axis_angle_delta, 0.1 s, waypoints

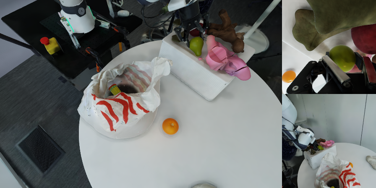R 593 211 191, 54 3 -84, 49 80 34, 59. Camera 723 -310 614, -30 34 -89, 75 66 0

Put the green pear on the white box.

position: -0.2 -0.3 -0.2; rotation: -0.34 0.64 -0.69 0.2; gripper: 1.8
